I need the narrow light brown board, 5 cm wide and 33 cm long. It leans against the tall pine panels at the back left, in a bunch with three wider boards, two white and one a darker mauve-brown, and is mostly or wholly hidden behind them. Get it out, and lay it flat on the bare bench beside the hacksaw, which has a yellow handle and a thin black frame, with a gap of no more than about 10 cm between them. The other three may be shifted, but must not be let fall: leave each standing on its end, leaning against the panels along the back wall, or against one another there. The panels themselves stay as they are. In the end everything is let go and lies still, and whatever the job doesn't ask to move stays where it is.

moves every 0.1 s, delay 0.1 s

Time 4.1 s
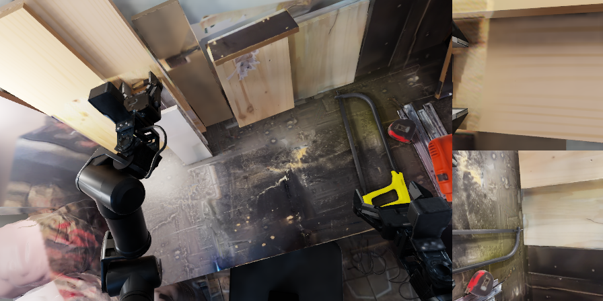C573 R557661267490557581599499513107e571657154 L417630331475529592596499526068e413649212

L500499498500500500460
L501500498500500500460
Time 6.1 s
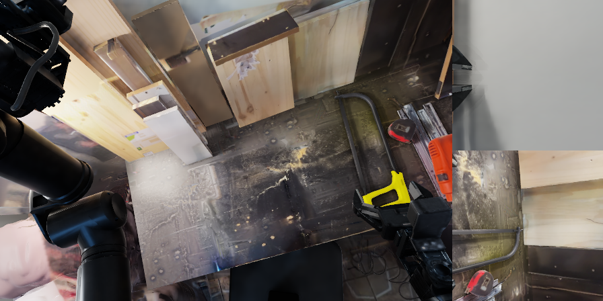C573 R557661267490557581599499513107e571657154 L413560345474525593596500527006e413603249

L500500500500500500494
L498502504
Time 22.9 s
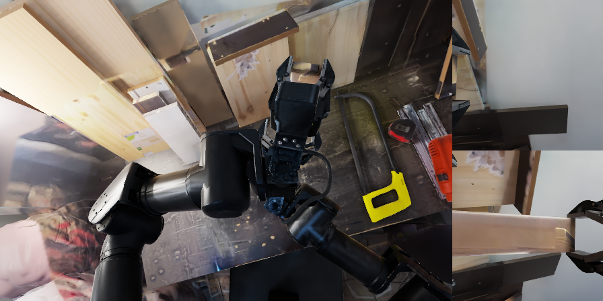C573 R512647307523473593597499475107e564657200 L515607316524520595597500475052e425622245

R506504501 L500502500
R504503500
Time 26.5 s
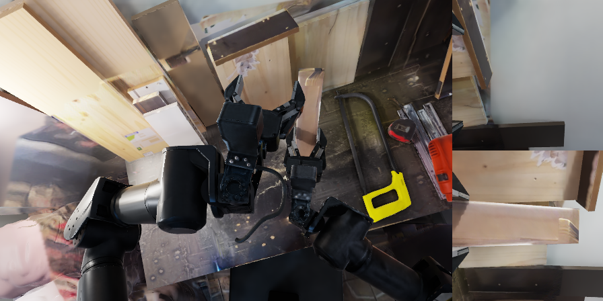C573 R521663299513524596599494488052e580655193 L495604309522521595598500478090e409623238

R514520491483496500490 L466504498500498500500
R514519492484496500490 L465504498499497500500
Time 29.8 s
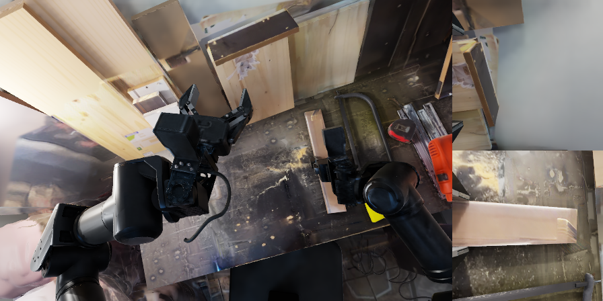C573 R536709289494590543599500514052e584650203 L476606309519521596598500481090e394623227

R501503498499500500529
R501503498499500500525
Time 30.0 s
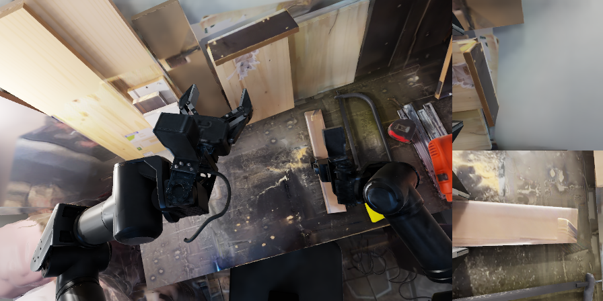C573 R536710289494590543599500514072e584650203 L476606309519521596598500481090e394623227

R500501499500499500508
hold
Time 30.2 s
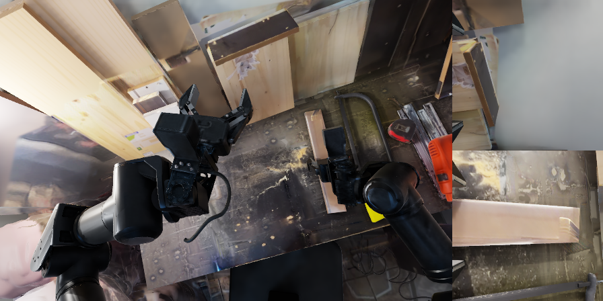C573 R536710288494590543599500514080e584650203 L476606309519521596598500481090e394623227

hold
hold
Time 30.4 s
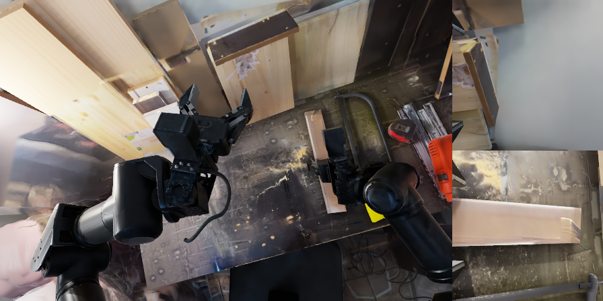C573 R537710288494590543599500515080e585650203 L476606309519521596598500481090e394623227

hold
R500493499
R500487498
R502477495501501500500
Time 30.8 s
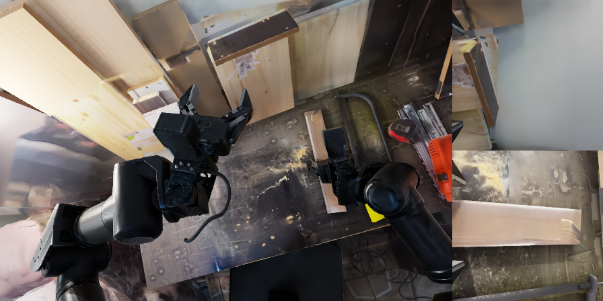C573 R536708288494590542599500515080e585650203 L476606309519521596598500481090e394623227

R504470491503501501500
R507466485507500502500
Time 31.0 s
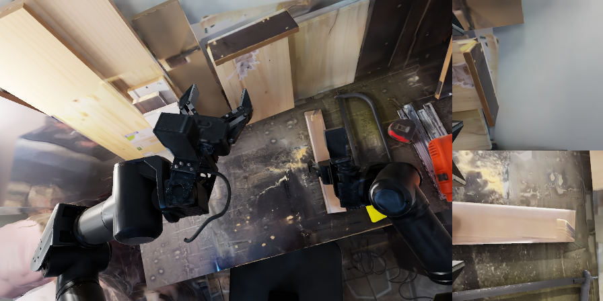C573 R537702286493590544599500514080e586650201 L476606309519521596598500481090e394623227

R512467480509500501500
R514468475509500501500
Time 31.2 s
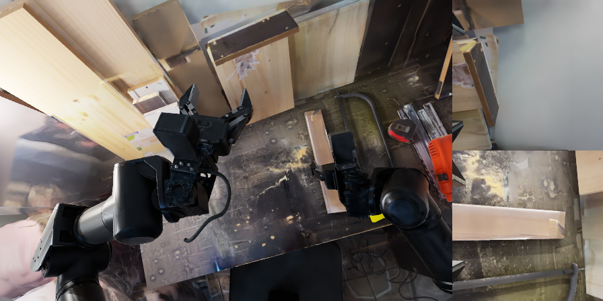C573 R539694282493586550599500515080e590650196 L476606309519521596598500481090e394623227

R514468474510500502500
R510482484506500501500
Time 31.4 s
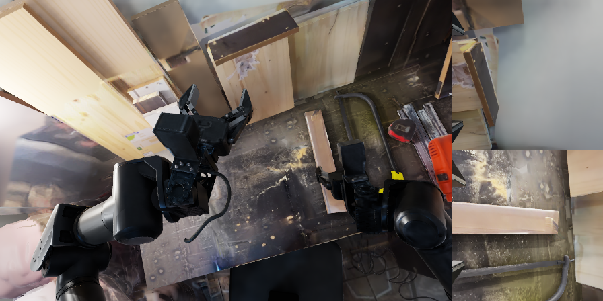C573 R541687278491582556599501515080e594649190 L476606309519521596598500481090e394623227

R504497493
hold
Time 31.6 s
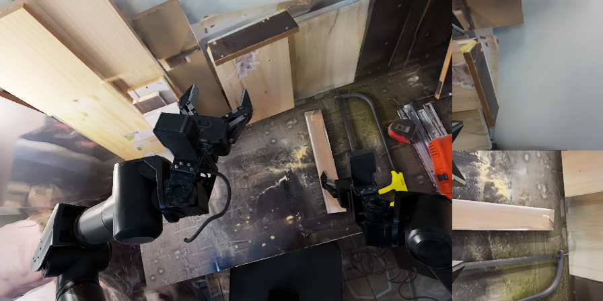C573 R542686276491582557599500515080e596648187 L476606309519521596598500481090e394623227

hold
hold
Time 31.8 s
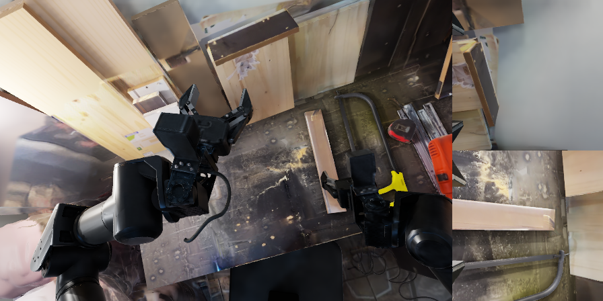C573 R542686276491582557599500515080e596648187 L476606309519521596598500481090e394623227

hold
hold
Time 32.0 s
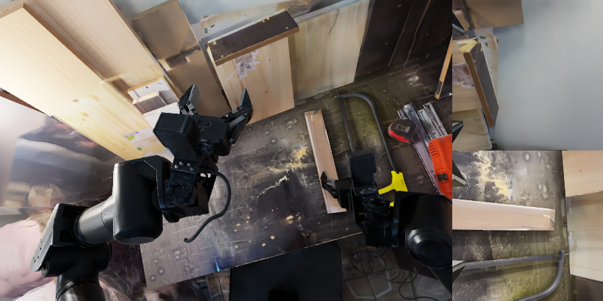C573 R542686276491582557599500515080e596648187 L476606309519521596598500481090e394623227

hold
hold
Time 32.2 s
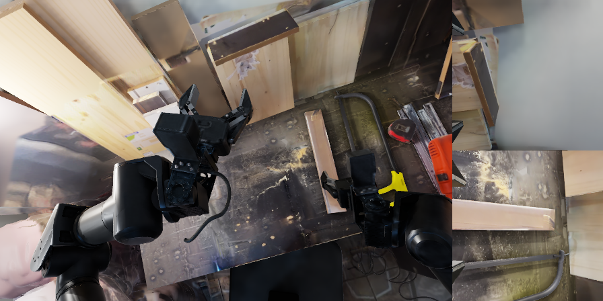C573 R542686276491582557599500515080e596648187 L476606309519521596598500481090e394623227

hold
hold
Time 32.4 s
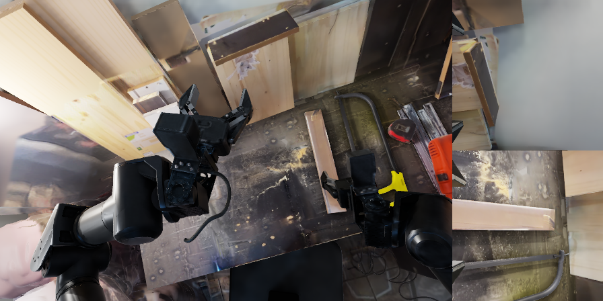C573 R542686276491582557599500515080e596648187 L476606309519521596598500481090e394623227

hold
hold
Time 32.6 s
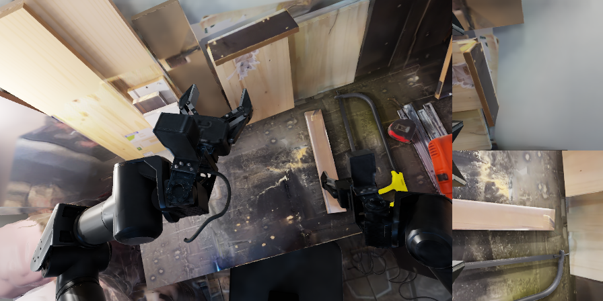C573 R542686276491582557599500515080e596648187 L476606309519521596598500481090e394623227

hold
hold
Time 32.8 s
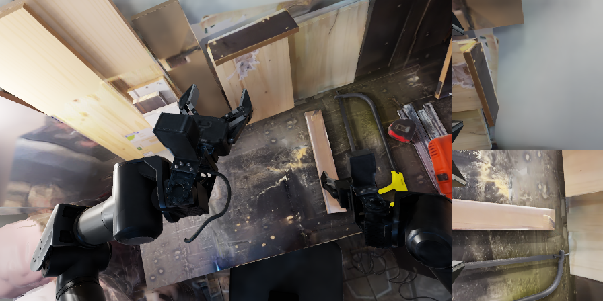C573 R542686276491582557599500515080e596648187 L476606309519521596598500481090e394623227

done
